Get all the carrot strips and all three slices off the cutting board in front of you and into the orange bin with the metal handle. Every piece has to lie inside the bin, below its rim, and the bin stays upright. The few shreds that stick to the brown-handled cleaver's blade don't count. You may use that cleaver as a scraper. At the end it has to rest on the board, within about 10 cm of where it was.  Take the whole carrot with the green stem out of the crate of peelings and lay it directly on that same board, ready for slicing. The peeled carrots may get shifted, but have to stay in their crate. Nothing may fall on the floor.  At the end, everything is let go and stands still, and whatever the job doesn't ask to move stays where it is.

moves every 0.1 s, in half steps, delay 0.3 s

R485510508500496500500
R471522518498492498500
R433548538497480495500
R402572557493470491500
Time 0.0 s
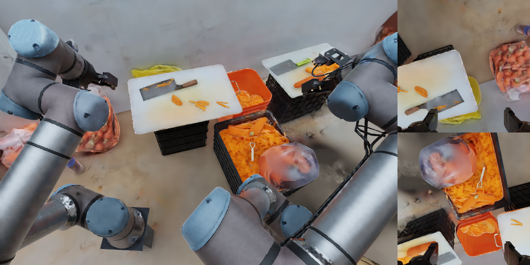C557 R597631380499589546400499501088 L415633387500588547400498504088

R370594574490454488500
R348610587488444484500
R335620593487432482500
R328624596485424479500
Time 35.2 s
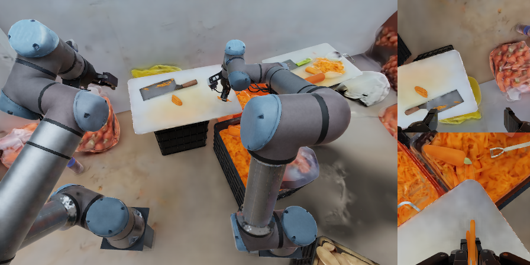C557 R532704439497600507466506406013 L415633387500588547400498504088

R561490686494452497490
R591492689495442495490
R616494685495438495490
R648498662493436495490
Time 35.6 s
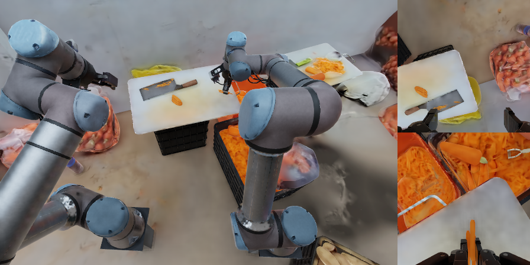C557 R535703455497600506477505403013 L415633387500588547400498504088

R672500640493436495490
R688512614493440495490
R697524595494444497490
R678558574496458497490
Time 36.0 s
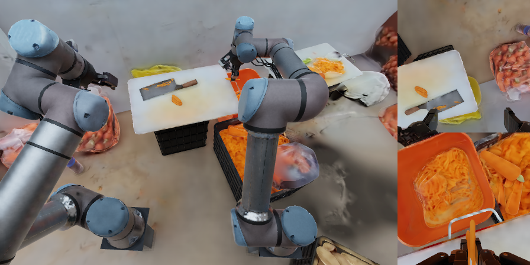C557 R549702476498600503503503400013 L415633387500588547400498504088

R656590560496470497490
R613638541498482500490
R579676527498490500490
R546704516
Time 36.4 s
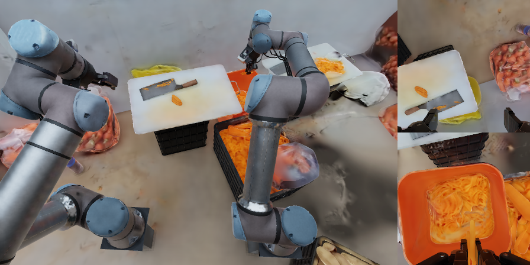C557 R569704487499600501522501403013 L415633387500588547400498504088

R525724506
R512734500
R507738497
R503724496
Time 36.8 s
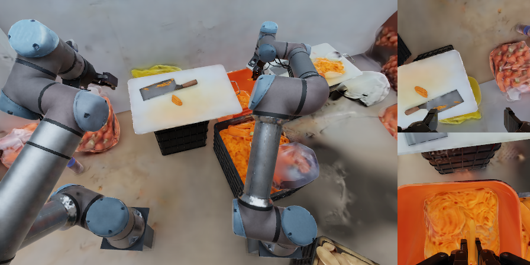C557 R580725491500600501528501404013 L415633387500588547400498504088

R501708496
R501668496
R501634494
R501596494
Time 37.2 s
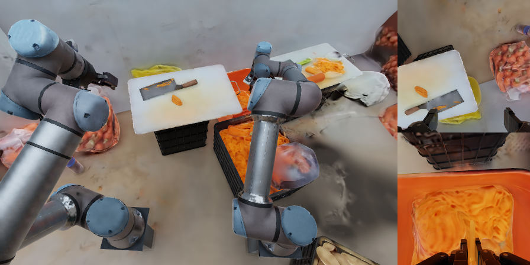C557 R581749492500600501528501404013 L415633387500588547400498504088

R501568494
R501546494498500500530
R501530496498500500530
R501518496500500500530
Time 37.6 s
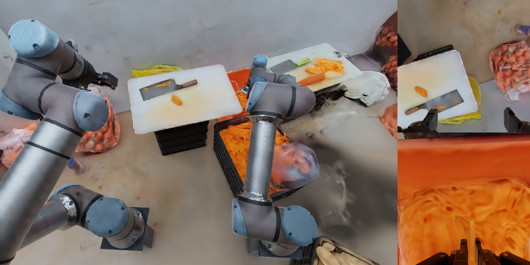C557 R581765492500600501528501404013 L415633387500588547400498504088

R500512498500500500530
R500508498500500500521
R501508496498500500505
R499508496
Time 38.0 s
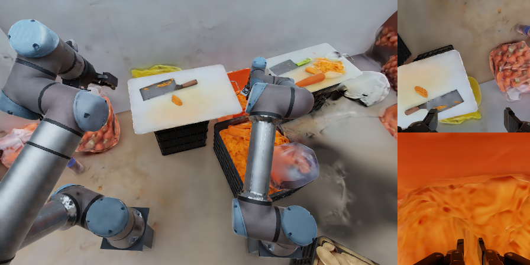C557 R581769491500600500528500404029 L415633387500588547400498504088

R501506496
R500504498
hold
hold
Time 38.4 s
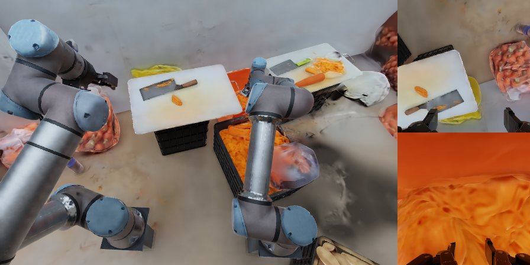C557 R581770491500600500528500404042 L415633387500588547400498504088

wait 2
R500478502
R500458500
R500406500
R500356502
R500316500
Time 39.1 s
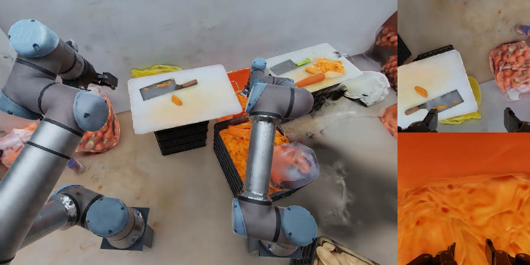C557 R581770491500600499528499404042 L415633387500588547400498504088

R500290500
R500272500
R500262500
R494258497
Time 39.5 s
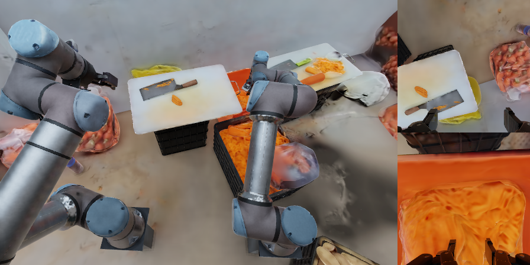C557 R581753491500600499528499404042 L415633387500588547400498504088

R491256494
R464278482502502500500
R440298472502504500500
R394344452502514500500
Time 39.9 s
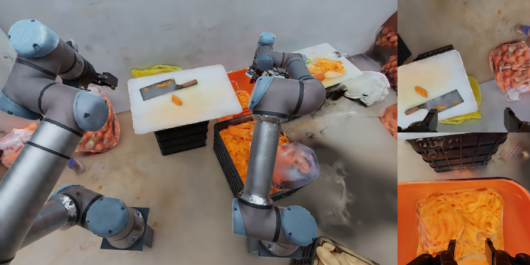C557 R581726491500600499528499404042 L415633387500588547400498504088

R358384436504524503500
R326428421504536503500
R306462410504546503500
R295482406504554503512
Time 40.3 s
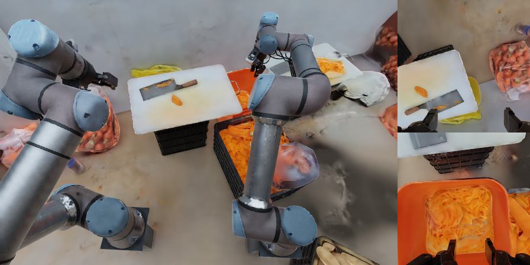C557 R573703487500600500525500403042 L415633387500588547400498504088

R287494402504560503512
R285502402503566505512
R283504400503570505512
R283506400503572505500
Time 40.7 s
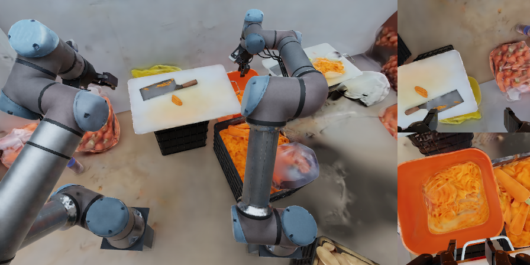C557 R553699478499600501509501400042 L415633387500588547400498504088

R283506400503574505500
R283506400503572505500
R281506399505572505500
R281506399505568505500
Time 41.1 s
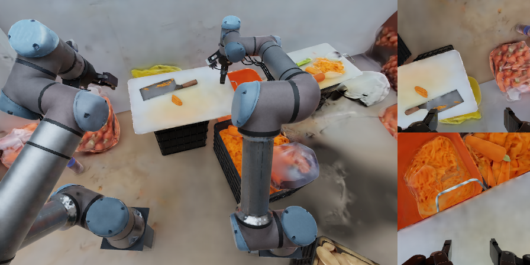C557 R524700465498600502476502403054 L415633387500588547400498504088

R281506399503564505500
R297504404504556503500
R312504410504548503500
R348504428502536502500
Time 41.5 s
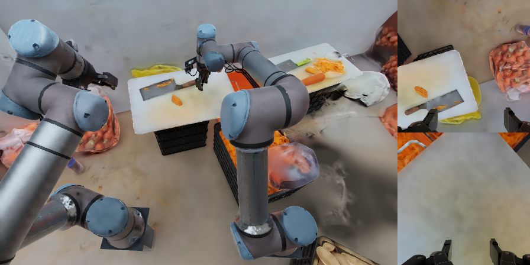C557 R497702454497600505449503414054 L415633387500588547400498504088

R379506444502526502500
R415504462502516502500
R441502474500510500500
R466502484
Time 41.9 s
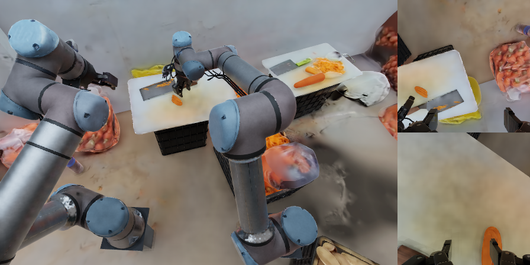C557 R478702445497600506435503424054 L415633387500588547400498504088

R481500491
R491502494
R494500497
hold
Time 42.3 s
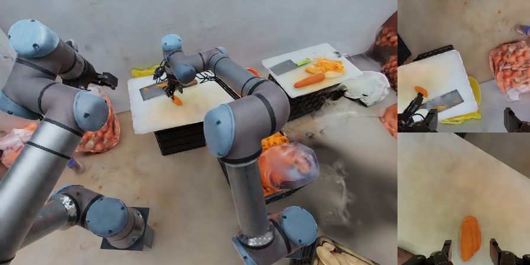C557 R470702441498600506431503428054 L415633387500588547400498504088

hold
hold
hold
hold
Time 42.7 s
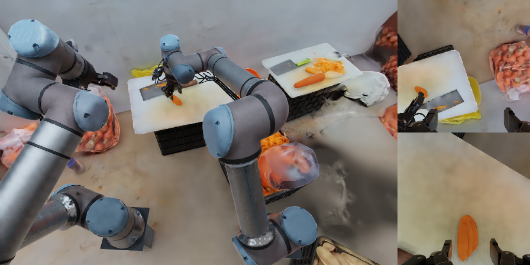C557 R469702440498600506431503428054 L415633387500588547400498504088

R501522504
R501542506
R503558509
R503570509
R503562509
R503552507
R503536505
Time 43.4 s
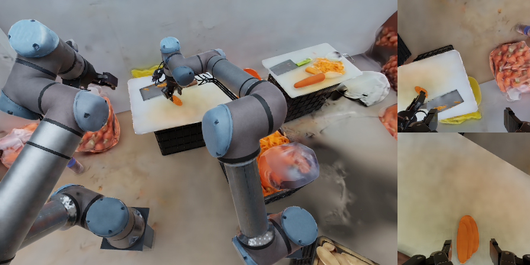C557 R469707441498600506431503428054 L415633387500588547400498504088

R504522503
R502512500
R502506500
R502502500500500500491
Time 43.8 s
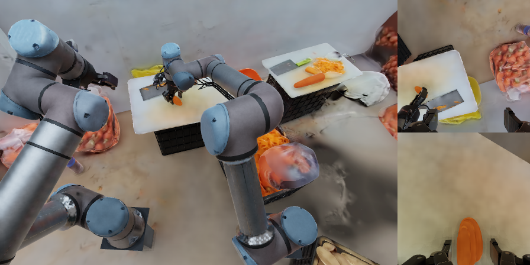C557 R469713442498600506431503428054 L415633387500588547400498504088

R502498500500500500491
R502496500500500500479
R500494500500500500479
R500500500500500500486
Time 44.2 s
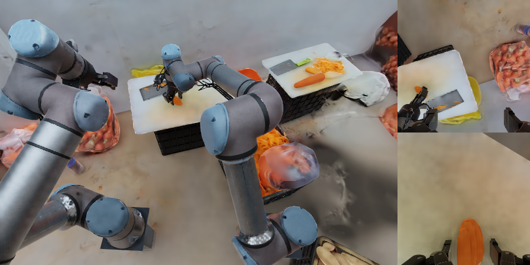C557 R469714442498600506431503428054 L415633387500588547400498504088

R500500500500500500488
R502506498
R505510497
R505510495500500500466
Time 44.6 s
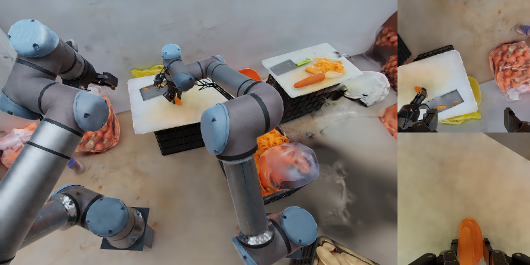C557 R469713442498600507431503428035 L415633387500588547400498504088

R505510495498500500466
R505510495498500500466
R505510497
R503504492498500498468
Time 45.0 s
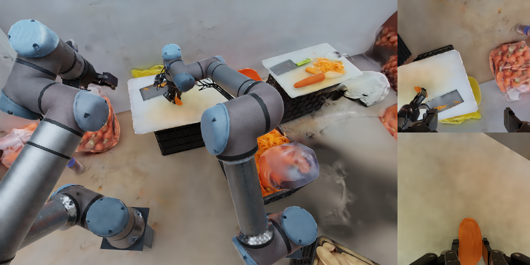C557 R469713442497600507431503428034 L415633387500588547400498504088

R503504492498500498468
R505486493498500498468
R506470491
R506456491
R500500500
R500500500
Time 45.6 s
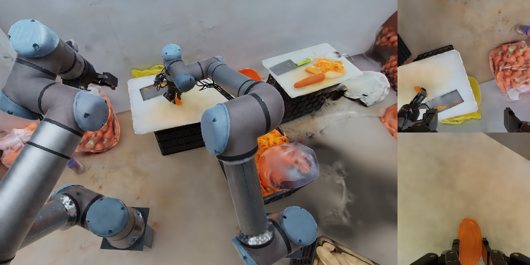C557 R469713441498600507431503428032 L415633387500588547400498504088

R497504504
R498504502
R500506500
hold
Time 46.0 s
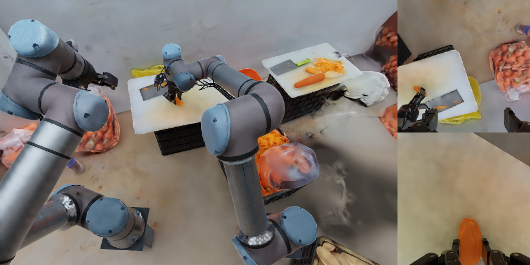C557 R470712441498600506431503428032 L415633387500588547400498504088

hold
hold
R500494498
R500486498
